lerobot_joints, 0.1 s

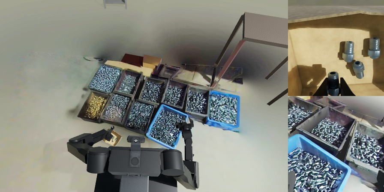R joints 9 28 -12 -104 -14 11 28, 423 -378 336, 93 -1 -36, 9 -96 27, 99. L joints 28 -43 -78 69 59 4 -40, 325 305 46, 8 -6 -100, -49 -87 1, 14. Camera -160 -41 1577, 55 1 -84, 4 -100 1
{"right_j1.pos": 8.6, "right_j2.pos": 27.6, "right_j3.pos": -11.7, "right_j4.pos": -103.9, "right_j5.pos": -14.5, "right_j6.pos": 11.4, "right_j7.pos": 28.0, "right_grip.pos": 99, "left_j1.pos": 28.1, "left_j2.pos": -42.7, "left_j3.pos": -78.4, "left_j4.pos": 68.8, "left_j5.pos": 58.6, "left_j6.pos": 4.2, "left_j7.pos": -40.2, "left_grip.pos": 14}

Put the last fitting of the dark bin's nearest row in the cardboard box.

{"right_j1.pos": 8.6, "right_j2.pos": 27.6, "right_j3.pos": -11.7, "right_j4.pos": -103.9, "right_j5.pos": -14.5, "right_j6.pos": 11.4, "right_j7.pos": 28.0, "right_grip.pos": 99, "left_j1.pos": 27.9, "left_j2.pos": -40.3, "left_j3.pos": -78.8, "left_j4.pos": 63.4, "left_j5.pos": 58.5, "left_j6.pos": 2.4, "left_j7.pos": -38.4, "left_grip.pos": 0}
